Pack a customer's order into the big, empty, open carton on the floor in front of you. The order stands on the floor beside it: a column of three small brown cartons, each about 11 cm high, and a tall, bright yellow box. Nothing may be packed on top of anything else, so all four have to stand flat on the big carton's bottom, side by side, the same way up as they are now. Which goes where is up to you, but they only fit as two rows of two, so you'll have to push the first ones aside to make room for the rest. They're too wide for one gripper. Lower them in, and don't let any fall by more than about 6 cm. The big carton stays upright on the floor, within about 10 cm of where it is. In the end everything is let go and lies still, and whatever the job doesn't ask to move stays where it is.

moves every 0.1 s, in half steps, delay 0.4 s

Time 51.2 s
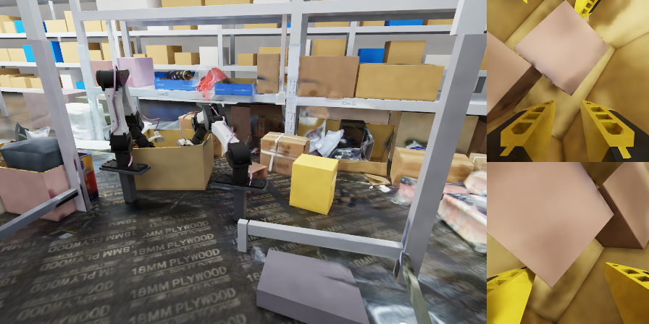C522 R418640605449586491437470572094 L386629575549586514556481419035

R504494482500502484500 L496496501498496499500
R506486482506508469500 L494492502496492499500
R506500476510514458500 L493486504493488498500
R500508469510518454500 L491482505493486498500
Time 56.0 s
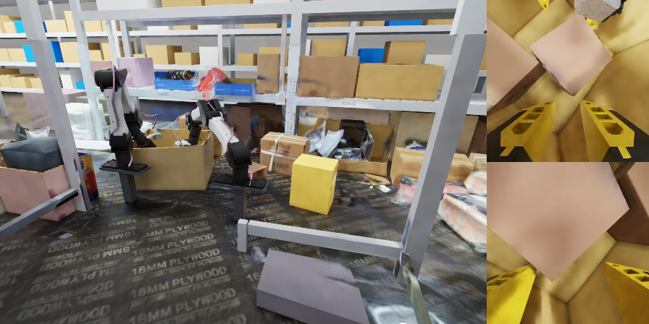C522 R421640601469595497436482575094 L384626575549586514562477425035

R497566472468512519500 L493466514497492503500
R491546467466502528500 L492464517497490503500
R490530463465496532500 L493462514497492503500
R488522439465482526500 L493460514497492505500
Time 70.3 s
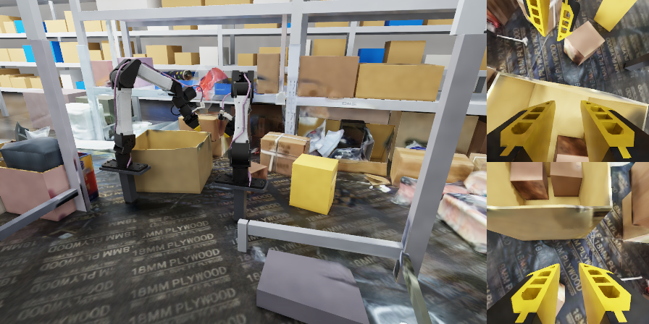C522 R477604596442581511511495599027 L445593584556583496512487402035

R560536478498504492512 L555538504511512501509
R559538474498502492512 L557538505513510501509
R566544470496504493507 L567544503513512501505
R551538474497502495500 L554540502511510501500
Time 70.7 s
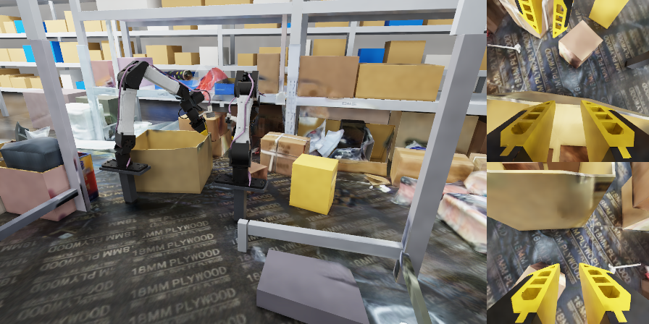C522 R488608594445583513513493599027 L454598581554584493504489401035

R555542473494502493508 L550542501511510501507
R554546469494502493508 L551544503511510501507
R560554461492504494505 L558550501513510501500
R547550465491502496500 L546544500511508501500
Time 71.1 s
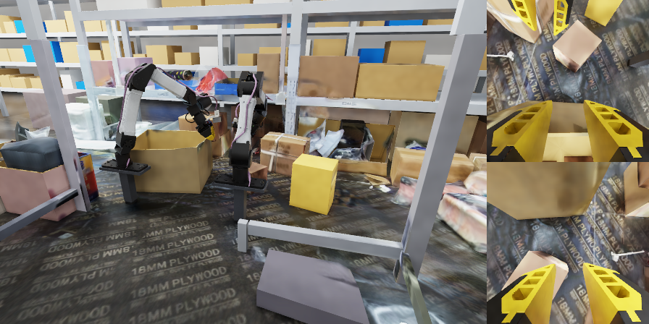C522 R498613590449584515516492598038 L462603579553584491496491400044

R548552462491504496509 L541548497511508501506
R547558460489502497509 L541550499511508501506
R552570447485504498505 L548558500511508501500
R538560457485502500500 L537548500509506502500
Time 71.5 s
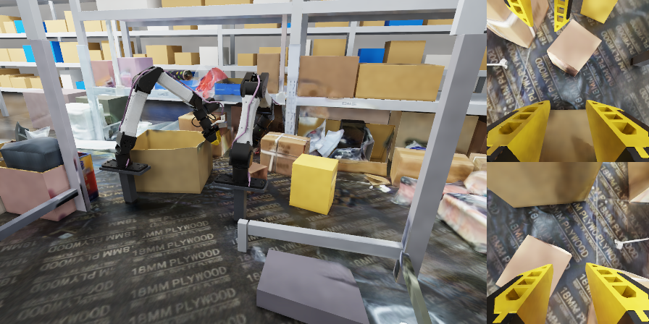C522 R507618586452586516519492598046 L469609577552585489490493401050

R541564452485504500508 L534554495507506504506
R541570446484506500508 L532558496507506504506
R542576439482506501500 L536564495507506502500
R547576436480508501500 L530574490507508504500
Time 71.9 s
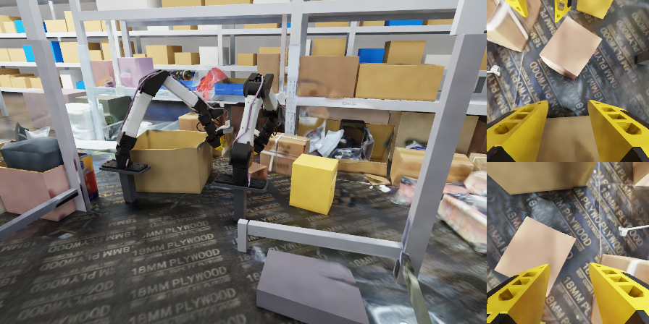C522 R516621582456588517522492597054 L474615575551585488485495401056

R544570441482508501500 L524572489505506505500
R535564443484506502500 L524564496507506504500
R525560448485504504500 L520554499507504502500
R516556452485504504500 L517548502507504502500
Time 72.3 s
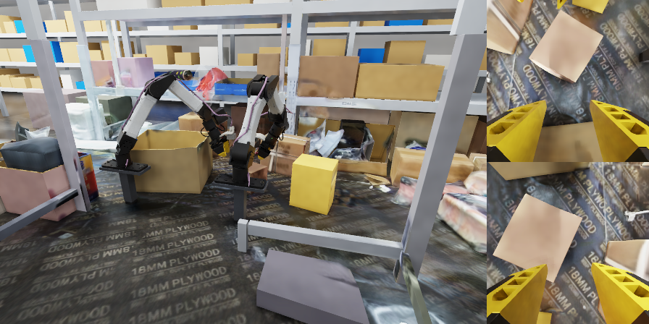C522 R524626576459589518526493596062 L479622572549586486481495402062

R510552458485502506500 L513542501507502502500
R500548461485502506500 L511538503507502502500
R486530471486500508500 L506518498502500499500
R473514478484500509500 L503500497498500499500
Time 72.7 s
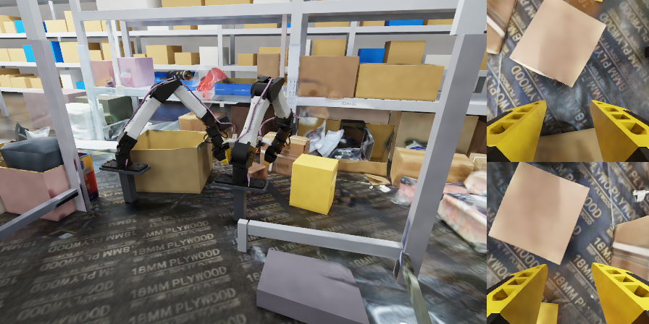C522 R533631571462591518531494595062 L481630569547587484477495403062

R472512481486500508500 L503498497
R476512480486502508500
R478512479486502508500
R480512478486502508500
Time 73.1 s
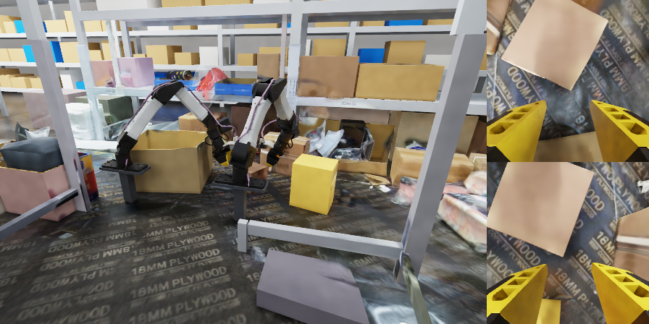C522 R535632569463591518532494595062 L482632569546587484476495403062

R480512478486502508500
R478512481486502510500
R481510482488502507500
R486510485489502507500
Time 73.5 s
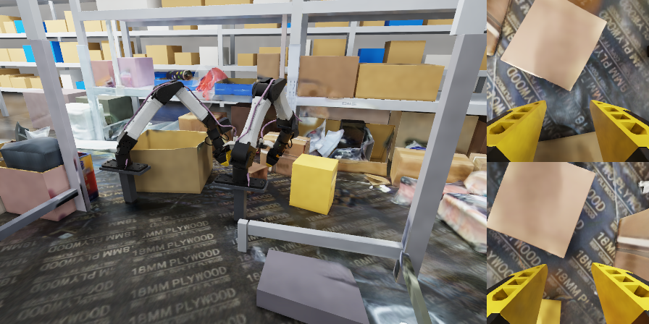C522 R534632569463591517531494595062 L482632568546587484476495403062

R491512490493500506500
R494512493
R497512497
R499508498
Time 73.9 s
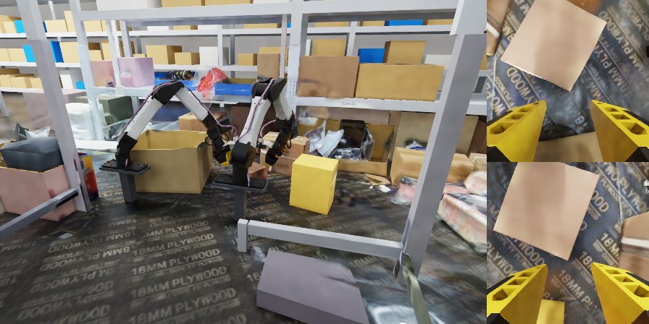C522 R533632567462591515532498595062 L482632568546587484476494403062

hold
R503498503
R503498503
R503498503
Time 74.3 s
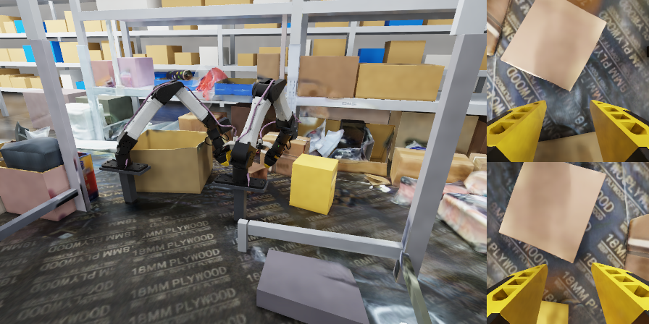C522 R532634566460591512532502595062 L482632568546587484476494403062

R503498503
R503498503
R501498504
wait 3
R505530505502504499484 L503528503500498500484
R513558509504506499484 L508554506502494499484
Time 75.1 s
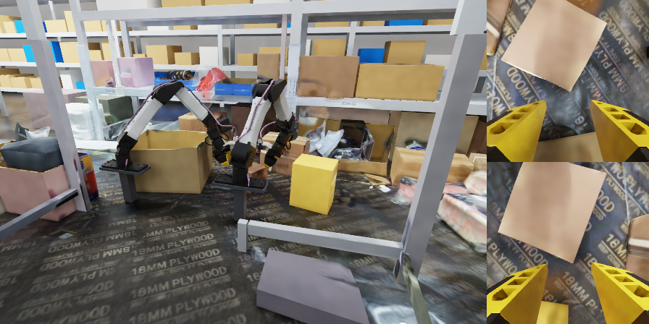C522 R532634566460591512532502595062 L482632568547587484476494403062

R516576512506508498491 L510574508502492499491
R506576509506508498485 L508588506501492502486
R497564505506508498485 L505582505501492502486
R490552501504508501492 L506568509502494501492
R490540503504506501500 L507548511504494501500
